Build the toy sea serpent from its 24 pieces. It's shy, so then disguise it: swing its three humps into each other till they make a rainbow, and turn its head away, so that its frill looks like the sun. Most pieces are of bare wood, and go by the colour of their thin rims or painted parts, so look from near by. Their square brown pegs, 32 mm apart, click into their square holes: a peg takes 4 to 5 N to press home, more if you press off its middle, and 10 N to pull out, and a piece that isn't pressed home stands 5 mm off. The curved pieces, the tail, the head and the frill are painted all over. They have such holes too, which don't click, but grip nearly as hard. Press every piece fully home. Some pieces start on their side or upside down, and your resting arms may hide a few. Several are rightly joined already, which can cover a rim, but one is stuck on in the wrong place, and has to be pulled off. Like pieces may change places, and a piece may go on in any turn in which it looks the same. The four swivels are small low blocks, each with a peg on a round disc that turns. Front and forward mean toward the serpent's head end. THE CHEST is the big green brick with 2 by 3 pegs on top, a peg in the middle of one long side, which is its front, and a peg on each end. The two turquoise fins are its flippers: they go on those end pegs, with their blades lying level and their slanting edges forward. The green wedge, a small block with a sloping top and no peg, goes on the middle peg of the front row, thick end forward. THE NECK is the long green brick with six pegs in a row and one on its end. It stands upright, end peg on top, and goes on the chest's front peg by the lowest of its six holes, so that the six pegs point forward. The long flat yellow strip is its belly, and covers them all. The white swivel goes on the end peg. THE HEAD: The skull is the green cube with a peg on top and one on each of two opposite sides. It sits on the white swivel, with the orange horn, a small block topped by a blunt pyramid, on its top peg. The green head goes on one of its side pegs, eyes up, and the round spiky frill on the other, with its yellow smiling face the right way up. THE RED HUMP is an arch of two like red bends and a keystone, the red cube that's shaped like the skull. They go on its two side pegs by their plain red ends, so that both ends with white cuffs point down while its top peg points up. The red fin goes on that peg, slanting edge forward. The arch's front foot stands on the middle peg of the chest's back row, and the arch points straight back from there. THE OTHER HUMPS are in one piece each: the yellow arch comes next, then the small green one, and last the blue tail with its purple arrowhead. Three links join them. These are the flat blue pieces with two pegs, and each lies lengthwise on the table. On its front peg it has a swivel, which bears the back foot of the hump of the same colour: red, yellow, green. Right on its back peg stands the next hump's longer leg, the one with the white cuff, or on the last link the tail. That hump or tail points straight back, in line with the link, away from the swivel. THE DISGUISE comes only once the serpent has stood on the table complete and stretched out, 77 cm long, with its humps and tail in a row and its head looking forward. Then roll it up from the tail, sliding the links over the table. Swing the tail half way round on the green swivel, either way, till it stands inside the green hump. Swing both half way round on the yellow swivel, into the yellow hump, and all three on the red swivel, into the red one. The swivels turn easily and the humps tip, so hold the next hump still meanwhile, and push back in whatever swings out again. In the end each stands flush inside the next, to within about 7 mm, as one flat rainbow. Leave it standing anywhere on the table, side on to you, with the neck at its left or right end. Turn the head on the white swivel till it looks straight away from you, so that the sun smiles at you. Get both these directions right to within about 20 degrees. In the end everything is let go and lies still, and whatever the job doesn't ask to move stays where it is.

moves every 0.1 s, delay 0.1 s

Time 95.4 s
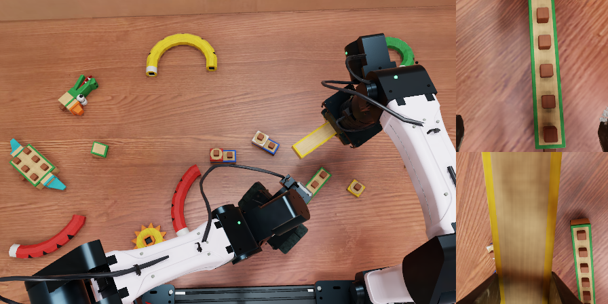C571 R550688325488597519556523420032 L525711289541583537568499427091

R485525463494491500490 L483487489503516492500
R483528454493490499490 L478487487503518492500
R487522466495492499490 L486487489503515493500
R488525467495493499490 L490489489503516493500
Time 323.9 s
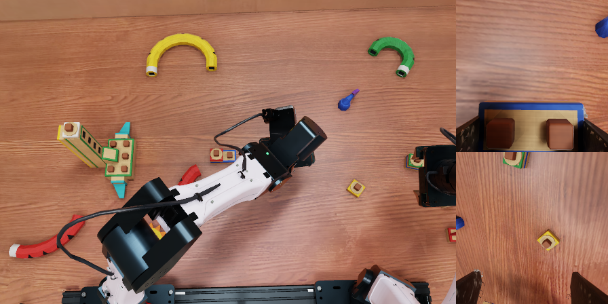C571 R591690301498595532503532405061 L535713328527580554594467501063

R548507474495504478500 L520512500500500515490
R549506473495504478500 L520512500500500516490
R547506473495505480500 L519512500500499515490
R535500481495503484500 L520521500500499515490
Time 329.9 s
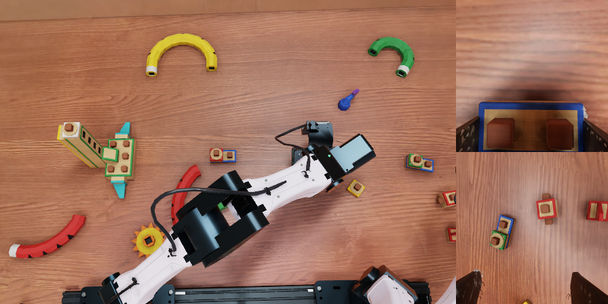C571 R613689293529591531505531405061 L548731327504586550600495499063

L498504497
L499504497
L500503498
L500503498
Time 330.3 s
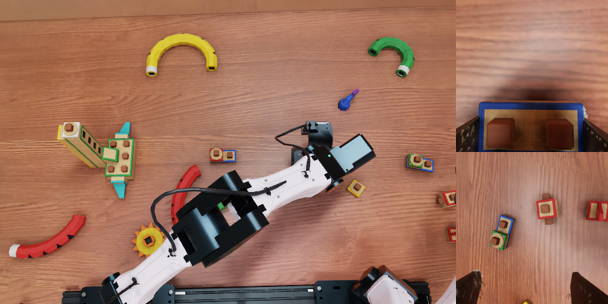C571 R613689293529591531505531405061 L547731326504586550600496499063

L500503498
L501503498
L501503498
L501503498
L500503498
L500503498
L501503499
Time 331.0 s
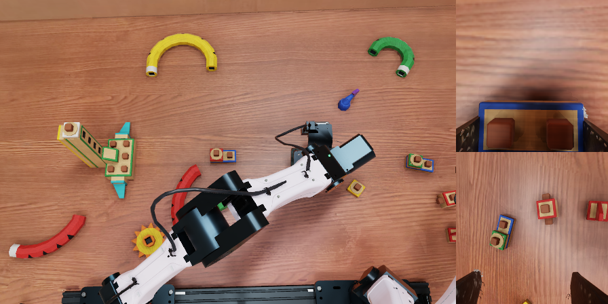C571 R613689293529591531505531405061 L547731326503587550600497499063

L501503499
L501503499
L501503499499500500530
L501503499499500500530
L501503500500500500524
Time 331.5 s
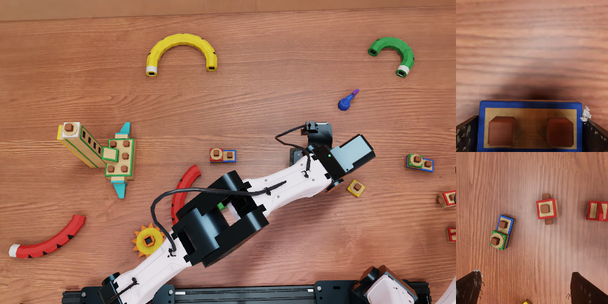C571 R613689293529591531505531405061 L547731326503587549600497499091

L501503500
L501502500
L500502500
R494505502498496501500 L499496497
R488510503495493502500 L498490493
R482514503493490503500 L497484490
R479517502492488504500 L498478489
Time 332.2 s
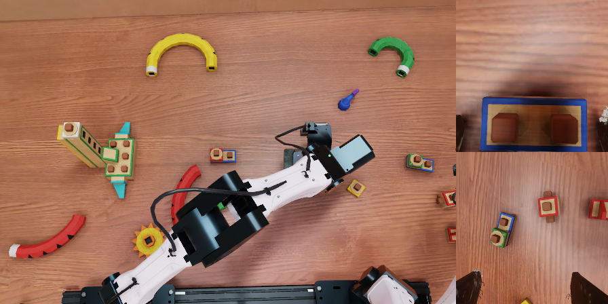C571 R611690294527591530507529405061 L546732325502588548600498499091

R475519502490485504500 L492467484501500499500
R471522503489482504500 L484457481
R474521501489483503500 L484459484502499498500
R475520499489484503500 L476467488503499497500
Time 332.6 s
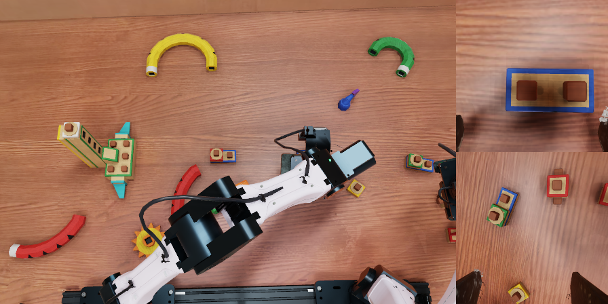C571 R604693297520594527522523405061 L543724319501588547600499499091

R474521498489484503500 L465479491
R474521498489484503500 L460486492
R474521498489483503500 L459485495
R473521498488483503500 L456485499
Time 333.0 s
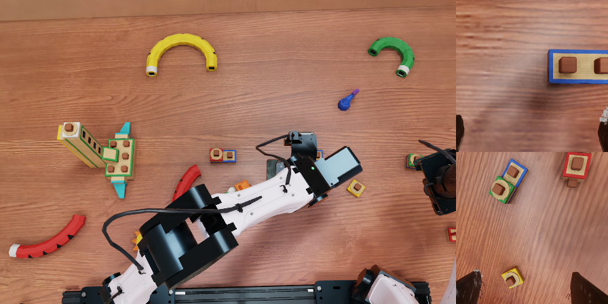C571 R598696299515596524534517408061 L534721315501588547600499499091

R474520498489483503500 L456486499
R475517500490483503500 L456487498501501500500
R475514502491483502500 L456489497
R476512504491483502500 L458490497
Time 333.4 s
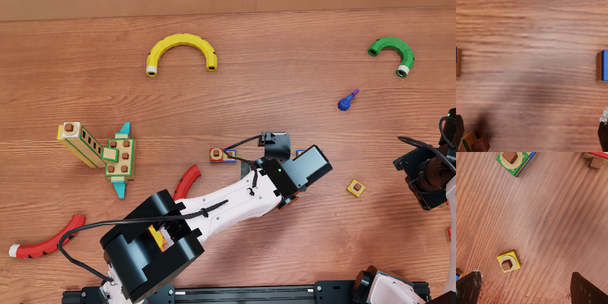C571 R589700302508598516551510414061 L518718314501588547600499501091

R476509507492483502500 L457490497
R477506509494482502500 L456490497
R477505509495483502500 L457491496
R472510508492481503500 L475491500
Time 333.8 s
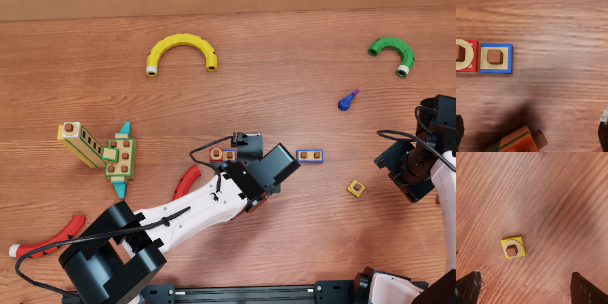C571 R583702305505599511562505422061 L506716313501588547600499501091

R467515508490478504500 L492491503502502499500
R473523501490482504500 L500494503502502499500
R483525494493488503500 L499494503
R490525489494493503500 L499494503
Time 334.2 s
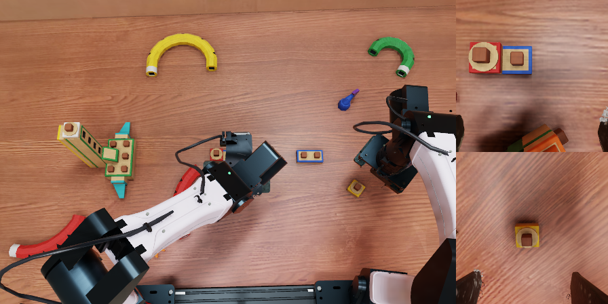C571 R575707309502600504576501435061 L502715313501588547600499500091

R491527483493495503500 L499494503
R491528481492495503500 L499494503
R491524483493496503500 L499494503
R491521484493496503500 L499495502
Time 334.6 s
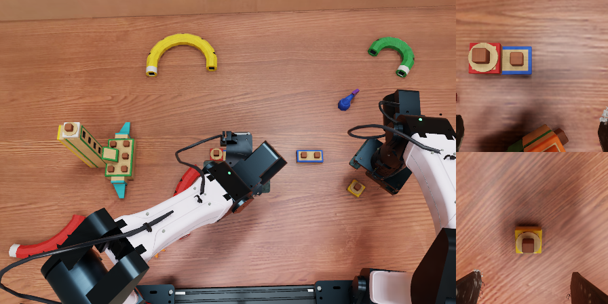C571 R575712307502600502577500436061 L502715313501588548600499500091

R492518484493496503500 L499496501
R493512487495497502500
R493507490497497502500 L498501499
R494504492499497502500 L498501499
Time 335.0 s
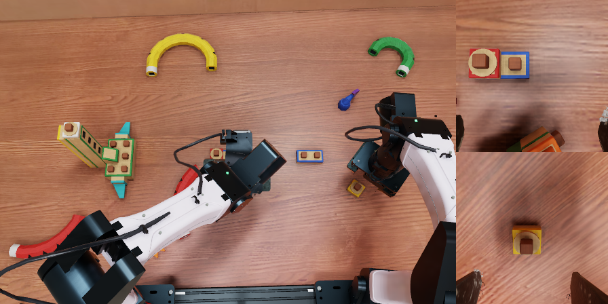C571 R574714307501600500577499437061 L502714314503587549600497499091

R494503493499497502500 L498501499
R495503493499497502500 L498501499
R495503493499497502500 L498501499
R494503493499497502500 L498501499
R494503493499497502500 L498501499
R495503493499497502500 L498501499
R495503493499497502500
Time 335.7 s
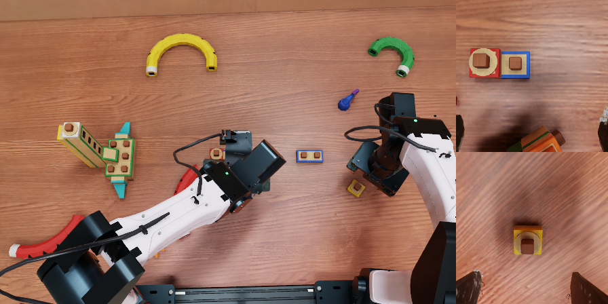C571 R574714307501600500578499437061 L502714314503587549600497499091

R494503493499497502500
R494503493499497502500
R494503493499497502500
R495503493499497502500
R495503493499497502500
R495503493
R495503493
R496515491498499502500
R497526490497500502500
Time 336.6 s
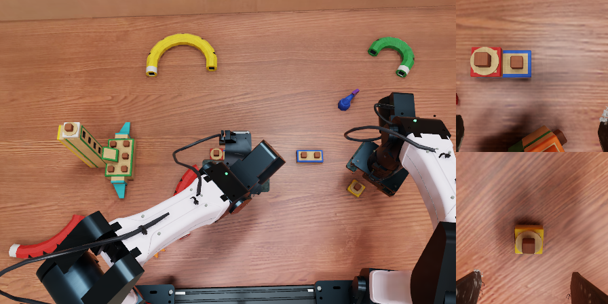C571 R574714307501600501578500438061 L502714313502587549600497499091

R497533487495501502500
R497535486493502502500
R497527486494502502500
R497524486494502502500
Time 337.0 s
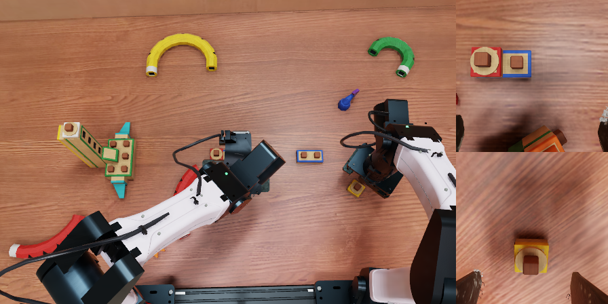C571 R574722308501600501578500437061 L502714313502587549600497499091

R497522488495502502500
R497523487495502502500
R497519486495501502500
R497517486495501502500
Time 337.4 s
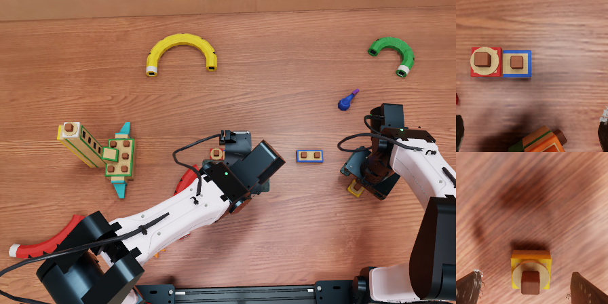C571 R574726308501600501578500437061 L502714313502587549600497499091

R497517487495501502500
R497517486495501502500
R497516486495501502500
R497514488496501502500
